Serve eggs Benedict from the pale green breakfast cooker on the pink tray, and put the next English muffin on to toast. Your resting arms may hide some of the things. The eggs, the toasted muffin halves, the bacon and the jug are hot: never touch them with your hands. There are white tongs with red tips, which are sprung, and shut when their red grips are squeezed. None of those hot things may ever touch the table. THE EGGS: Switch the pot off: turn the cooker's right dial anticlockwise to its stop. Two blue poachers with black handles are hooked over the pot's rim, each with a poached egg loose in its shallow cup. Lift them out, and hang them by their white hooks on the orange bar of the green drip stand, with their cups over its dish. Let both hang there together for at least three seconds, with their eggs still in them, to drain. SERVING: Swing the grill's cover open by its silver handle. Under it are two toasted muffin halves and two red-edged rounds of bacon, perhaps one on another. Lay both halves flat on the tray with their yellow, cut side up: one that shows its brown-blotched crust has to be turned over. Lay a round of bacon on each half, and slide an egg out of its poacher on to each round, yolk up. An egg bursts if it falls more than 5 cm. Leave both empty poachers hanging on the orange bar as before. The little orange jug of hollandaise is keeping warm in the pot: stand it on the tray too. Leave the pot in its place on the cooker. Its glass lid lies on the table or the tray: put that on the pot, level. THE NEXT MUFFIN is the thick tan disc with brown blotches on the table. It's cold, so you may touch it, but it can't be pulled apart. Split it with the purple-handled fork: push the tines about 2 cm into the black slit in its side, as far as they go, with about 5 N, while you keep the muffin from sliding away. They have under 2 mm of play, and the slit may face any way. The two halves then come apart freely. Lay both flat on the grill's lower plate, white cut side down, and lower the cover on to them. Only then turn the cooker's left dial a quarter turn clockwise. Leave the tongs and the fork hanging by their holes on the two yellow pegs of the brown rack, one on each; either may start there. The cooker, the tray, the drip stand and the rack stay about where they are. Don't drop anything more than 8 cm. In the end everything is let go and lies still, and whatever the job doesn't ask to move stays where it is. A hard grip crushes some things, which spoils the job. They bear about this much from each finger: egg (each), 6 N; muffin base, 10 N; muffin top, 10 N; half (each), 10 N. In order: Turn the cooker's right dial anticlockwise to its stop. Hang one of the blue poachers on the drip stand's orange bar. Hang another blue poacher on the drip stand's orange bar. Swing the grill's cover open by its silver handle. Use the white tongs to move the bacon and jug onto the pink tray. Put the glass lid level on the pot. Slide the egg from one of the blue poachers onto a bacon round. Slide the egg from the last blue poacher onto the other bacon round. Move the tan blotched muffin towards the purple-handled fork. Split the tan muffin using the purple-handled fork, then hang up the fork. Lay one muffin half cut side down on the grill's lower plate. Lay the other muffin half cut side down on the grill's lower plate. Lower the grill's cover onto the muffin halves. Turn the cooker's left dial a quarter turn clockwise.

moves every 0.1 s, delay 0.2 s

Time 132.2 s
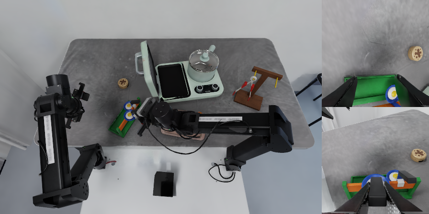C561 R478666334424545547553500585017 L419665342491587549534457584045

R560514499498510499490
R560514497499510499490
R559515494499508498490
R559515491499507498490
